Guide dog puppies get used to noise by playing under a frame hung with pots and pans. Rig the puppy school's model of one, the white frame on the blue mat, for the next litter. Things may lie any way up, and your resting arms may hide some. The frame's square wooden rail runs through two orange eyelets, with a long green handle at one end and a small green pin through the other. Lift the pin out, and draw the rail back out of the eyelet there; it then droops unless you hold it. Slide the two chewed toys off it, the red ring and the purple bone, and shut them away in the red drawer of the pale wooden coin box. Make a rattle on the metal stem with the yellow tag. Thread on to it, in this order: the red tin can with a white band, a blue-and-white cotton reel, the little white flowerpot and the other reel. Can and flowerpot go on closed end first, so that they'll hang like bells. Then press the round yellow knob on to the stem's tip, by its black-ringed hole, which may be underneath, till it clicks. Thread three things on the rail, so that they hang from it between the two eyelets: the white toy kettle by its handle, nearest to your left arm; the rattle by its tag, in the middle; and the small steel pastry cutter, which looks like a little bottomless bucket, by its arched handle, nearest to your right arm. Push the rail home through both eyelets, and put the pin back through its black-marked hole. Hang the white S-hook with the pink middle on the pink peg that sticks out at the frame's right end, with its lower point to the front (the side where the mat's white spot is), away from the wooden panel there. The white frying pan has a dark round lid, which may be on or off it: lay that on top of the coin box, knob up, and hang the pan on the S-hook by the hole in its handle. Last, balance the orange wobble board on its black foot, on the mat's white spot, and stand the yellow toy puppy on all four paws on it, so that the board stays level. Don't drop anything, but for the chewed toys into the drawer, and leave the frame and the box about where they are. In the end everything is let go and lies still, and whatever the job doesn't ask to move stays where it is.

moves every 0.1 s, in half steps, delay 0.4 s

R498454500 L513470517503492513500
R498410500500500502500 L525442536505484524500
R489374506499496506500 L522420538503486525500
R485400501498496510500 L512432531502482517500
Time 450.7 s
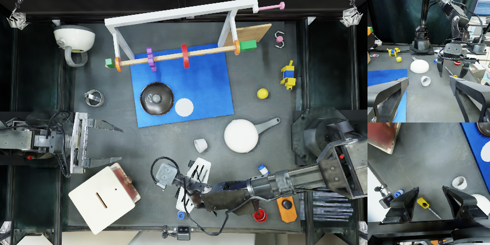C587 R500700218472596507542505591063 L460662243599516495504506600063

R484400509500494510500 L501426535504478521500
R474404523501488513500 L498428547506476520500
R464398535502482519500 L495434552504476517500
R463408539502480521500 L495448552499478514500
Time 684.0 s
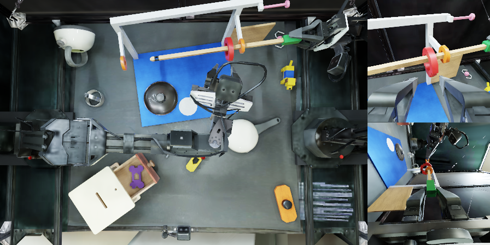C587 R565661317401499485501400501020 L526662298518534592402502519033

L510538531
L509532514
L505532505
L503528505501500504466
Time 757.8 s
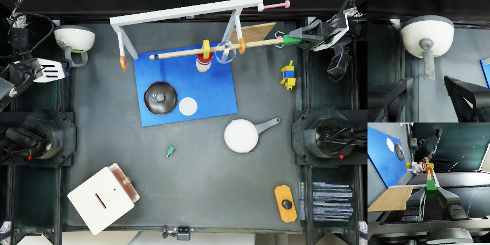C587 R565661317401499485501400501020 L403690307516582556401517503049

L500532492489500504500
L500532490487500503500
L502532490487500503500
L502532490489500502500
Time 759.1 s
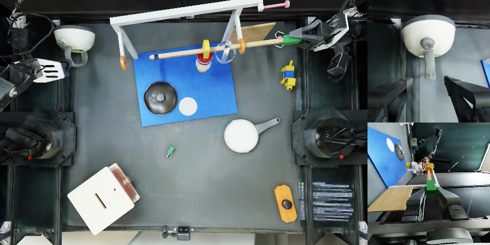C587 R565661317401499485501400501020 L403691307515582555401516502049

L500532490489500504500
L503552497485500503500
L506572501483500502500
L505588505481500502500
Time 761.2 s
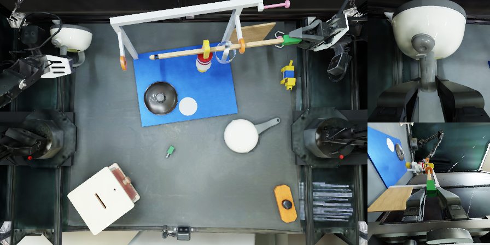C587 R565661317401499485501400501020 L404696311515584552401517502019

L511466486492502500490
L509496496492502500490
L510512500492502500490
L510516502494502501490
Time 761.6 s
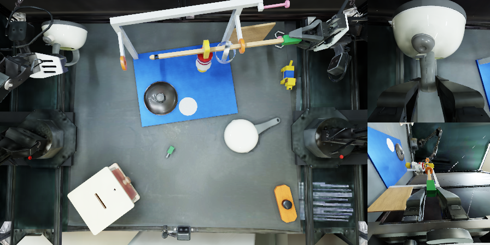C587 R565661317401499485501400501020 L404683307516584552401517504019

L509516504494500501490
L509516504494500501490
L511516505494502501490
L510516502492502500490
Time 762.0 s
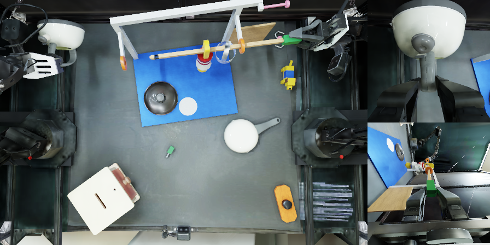C587 R565661317401499485501400501020 L404680306517584552402517504019

L510516502492500500490
L509516504494500501490
L509518504494502501490
L509518504492502500490
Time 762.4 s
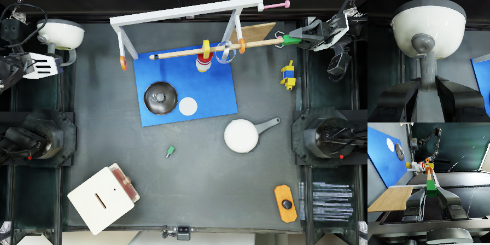C587 R565661317401499485501400501020 L404680306517584552402517504019

L510518502492502500490
L507518504492500500490
L509518504494500501490
L507518504491500502490
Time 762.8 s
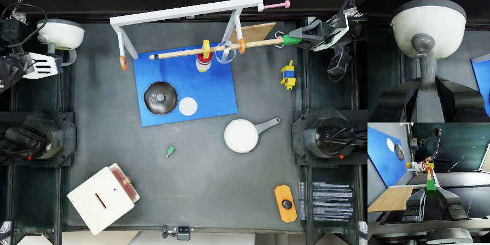C587 R565661317401499485501400501020 L405680306517584552402517505019

L507518504491500502490
L507518504491500502490
L509518504492500500490
L510520502492500500490
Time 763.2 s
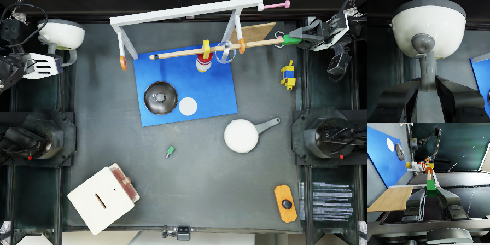C587 R565661317401499485501400501020 L405680306517584552402517505019

L510520502492500500490
L509520504492500500490
L509518504494500501490
L509520504492500500490
L509520504492500500490
L510520502492500500490
L519524496487514512490
L529528488483528521490
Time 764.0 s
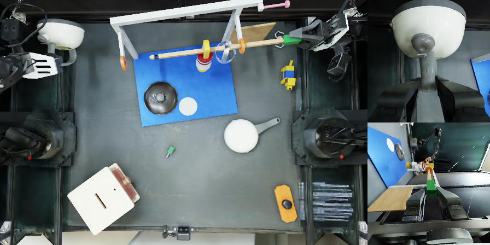C587 R565661317401499485501400501020 L405680306517584552402517504019

L535530481480538526490
L531528478479538528490
L526528477479536528490
L524526475481536531490
L520524474481534531490
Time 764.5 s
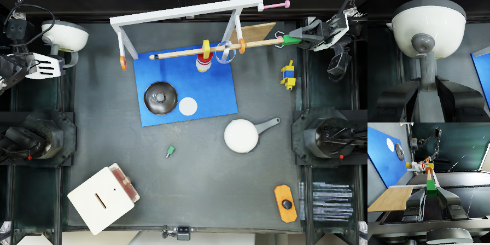C587 R565661317401499485501400501020 L407681304516587546402509516019

L519524471481536533490
L515520470483536533490
L513518468483534533490
L513514470485534533490
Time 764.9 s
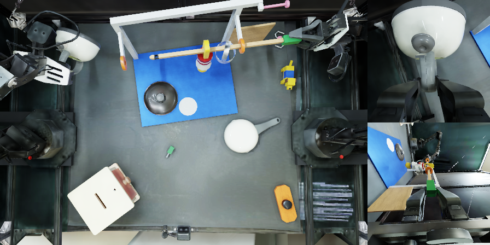C587 R565661317401499485501400501020 L410682299509593536407495537019

L511512470484536535490
L513510470484536535490
L513508470486536534490
L515504470488536534490
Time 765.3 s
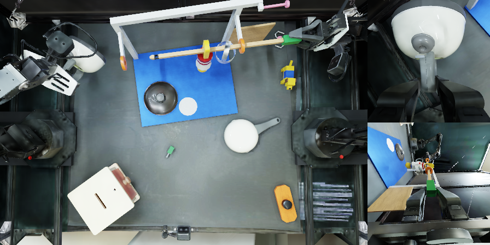C587 R565661317401499485501400501020 L411682294499596529419482556019

L517502471488536534490
L521500472490536535490
L520498474492538535490
L524498475494538536490
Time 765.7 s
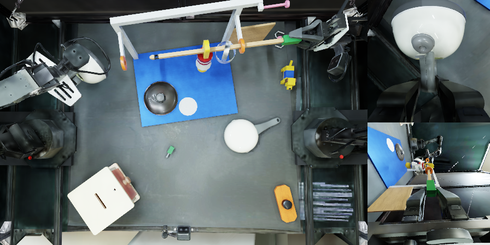C587 R565661317401499485501400501020 L411681289488596526438472573019

L528496473497538534490
L535496473497538532490
L536494475499540533490
L540494474501540531490
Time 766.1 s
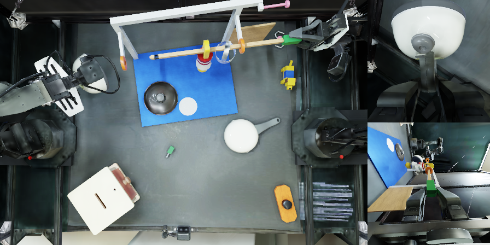C587 R565661317401499485501400501020 L414677285478593528461465585019

L543494473501540531490
L548494469503540531490
L550494468504540529490
L552496466506540530490
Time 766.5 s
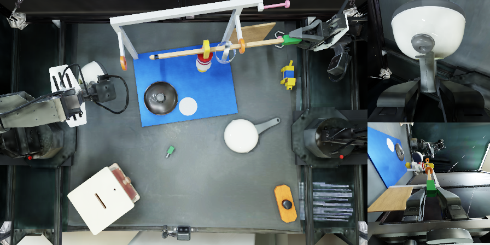C587 R565661317401499485501400501020 L419674281472589536488460591019

L554498467506540528490
L555500465508540528490
L557500463508540528490
L557502463510542529490
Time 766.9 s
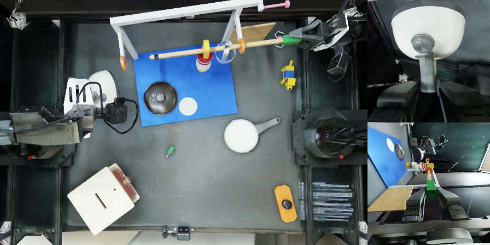C587 R565661317401499485501400501020 L426670276470584545516458589019

L559504464510540529490
L561506464510540529490
L561506466512538527490
L560508468514538528490
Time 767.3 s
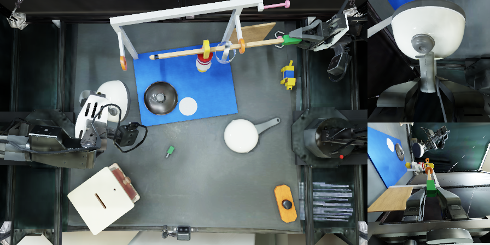C587 R565661317401499485501400501020 L435667271473578557543457579019

L560508470514538530490
L560510476514536530490
L559510482516534530490
L559510492517534532490
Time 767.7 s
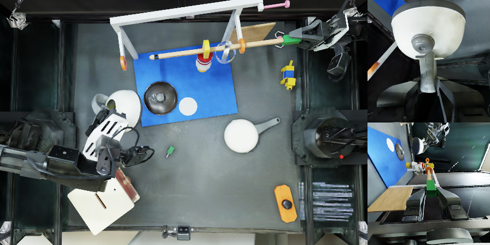C587 R565661317401499485501400501020 L445664266478571567566460563019

L558512498519532535490
L555510512519528537490
L554510524519524537490
L547510537518520539490
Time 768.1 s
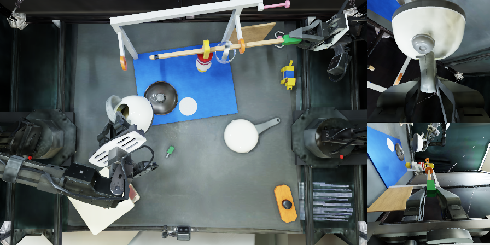C587 R565661317401499485501400501020 L455663264484562577584468544019

L540512543519514537490
L531514537514510530490
L524514530511508525490
L519514525509506523490
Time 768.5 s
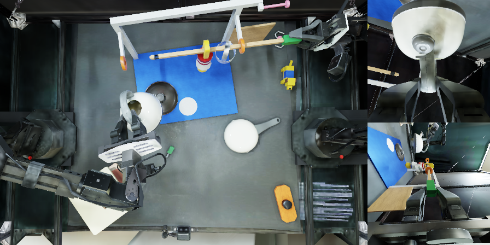C587 R565661317401499485501400501020 L464661268486551585595483526019

L515514524508504518490
L512516519507502516490
L511518517505502515490
L511518515505502515490
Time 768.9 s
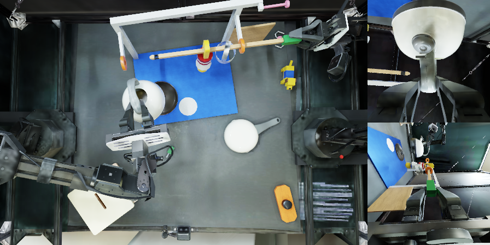C587 R565661317401499485501400501020 L467660274485544589598494520019

L511518515507502516490
L511520515507502516490
L510520510503500513490
L507520504502500511490
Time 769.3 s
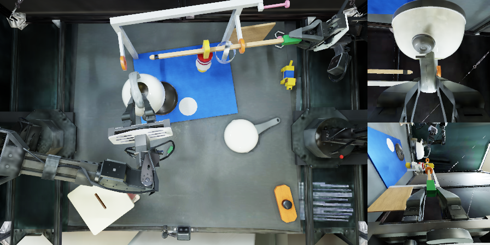C587 R565661317401499485501400501020 L468659278484541590598499518019

L506522499502500509490
L506522499502500509490
L506522499503500507490
L507522497503500507490
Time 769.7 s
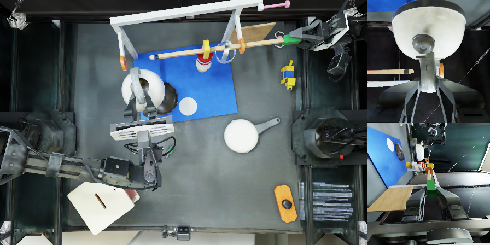C587 R565661317401499485501400501020 L469658280483539591598502518019

L505520497503500507490
L504522499502500509490
L506522499502500509490
L504522499502500509490
L504522499503500507490
L504522499501500506490
L504522499500500508490
L505522497502500509490
L503522497502500509490
L505522497503500507490
L504522499503500507490
L505522497500500508490
L504522499500500508490
L505522497503500507490
L502522498501498506490
L504522499500498508490
L504522499500500508490
L505522497503500507490
L502522498503500507490
L503522497502500509490
L500522520505502507490
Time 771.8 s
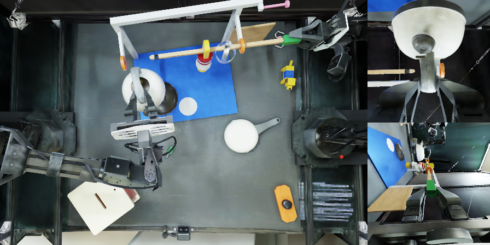C587 R565661317401499485501400501020 L469658280483538591598503517019

L495524542507502508490
L491524559507502506490
L490522565507502506490
L493522562507504504490
L493522560507504504490
L506520548505504503490
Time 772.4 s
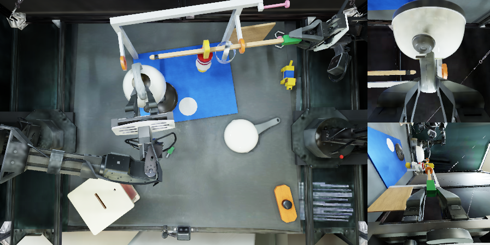C587 R565661317401499485501400501020 L469659286484536592599503516019

L518522539505504505490
L532522523503502507490
L541522511501500506490
L546522506501500506490
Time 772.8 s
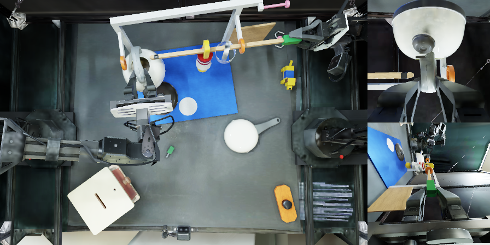C587 R565661317401499485501400501020 L469660296486533593599501514019

L544522505501500506490
L550524505500500508490
L554522508501500506490
L554522508
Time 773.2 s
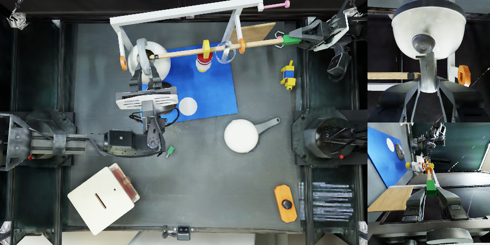C587 R565661317401499485501400501020 L474659300487533594599499513019

L550524507501500506490
L544524505501500506490
L536526506501500506490
L532528505501500506490
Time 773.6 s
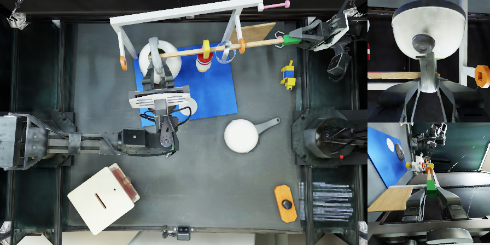C587 R565661317401499485501400501020 L482659301488533594599499513019

L526528504501500506490
L522528503501500506490
L514532501501500506490
L508536502501498506490
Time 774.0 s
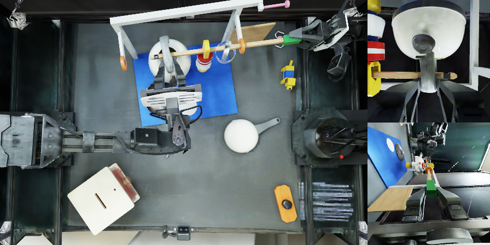C587 R565661317401499485501400501020 L488659302488533594599499513019

L504540501501498506490
L504536501501500506490
L502532502501500506490
L502530500501500506490
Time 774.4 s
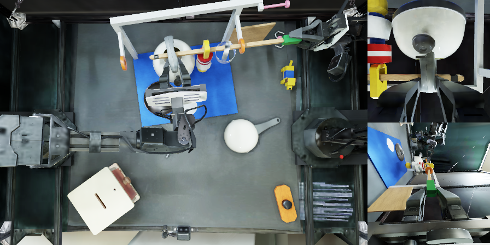C587 R565661317401499485501400501020 L490661302488533594599500513019

L502530500501500506490
L502530500501500506490
L502530500500500508490
L500530500500500508490
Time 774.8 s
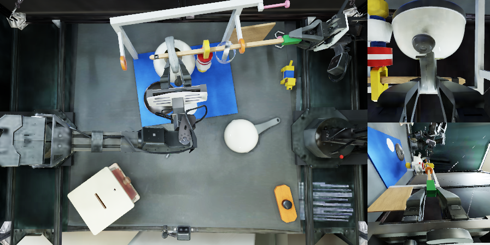C587 R565661317401499485501400501020 L491661302488533594599499513019

L500530500500500508490
L502532500500500508490
L500530500500500508490
L500530500500500508490
L500530500500500508490
L500530500500500508490
L500530500500500508490
L500528500499498506490
L500526498
L500524498
L500524498
L500526498
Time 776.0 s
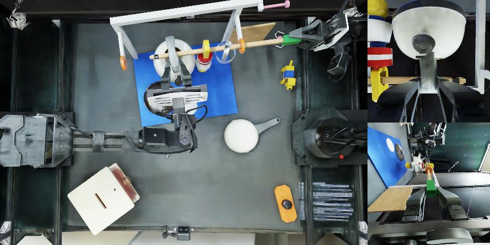C587 R565661317401499484501400501020 L491661302488531594599500513019

L500524498
L500518498
L500510498
L500512498496500501519
L502514498498500502519
L500510498498500502513
L500508500
L502508500
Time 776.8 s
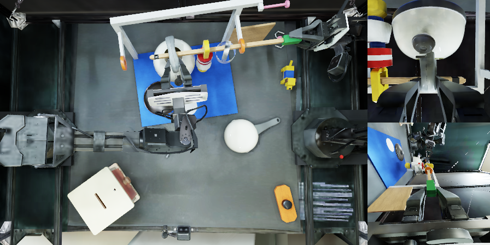C587 R565661317401498484501400501020 L491662302487531594599501513023

L500508500
L500508500
L506500471
L510494443
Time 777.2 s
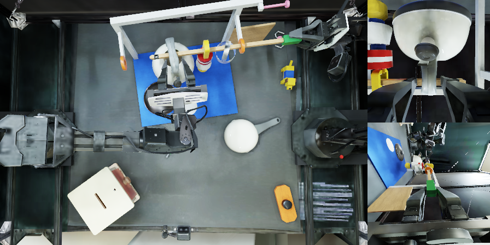C587 R565661317401498484501400501020 L491662302488532594599501513036

L512492443
L516494438499504494500
L511496439499502487500
L507498450500498473500
L505498456500498463500
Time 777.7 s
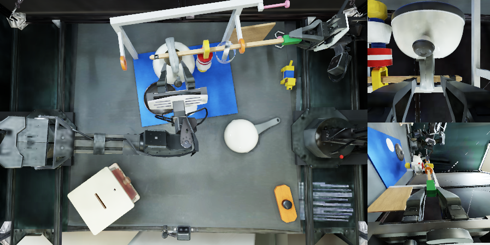C587 R565661317401498484501400501020 L491661297487532594599501514036

L503502468499496457505
L498506473499496457505
L500508473500496455506
L500510473500496455500
